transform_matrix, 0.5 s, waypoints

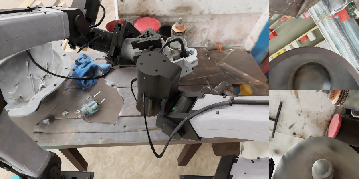R 296 -37 268, 100 -5 0, -2 -27 -96, 94. L 304 -8 243, -3 -95 -31, 82 -20 53, 73. Camera -90 -7 567, 62 3 -78, 4 -100 -1
right matrix: -0.044 -0.017 0.999 0.296 -0.962 -0.270 -0.047 -0.037 0.270 -0.963 -0.005 0.268; gripper: 0.094
left matrix: 0.567 0.823 -0.029 0.304 0.243 -0.201 -0.949 -0.008 -0.787 0.531 -0.314 0.243; gripper: 0.073

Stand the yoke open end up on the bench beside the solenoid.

right matrix: -0.055 -0.057 0.997 0.259 -0.899 -0.432 -0.074 -0.060 0.435 -0.900 -0.028 0.260
left matrix: 0.676 0.734 -0.054 0.334 0.221 -0.273 -0.936 -0.005 -0.702 0.621 -0.347 0.264; gripper: 0.032
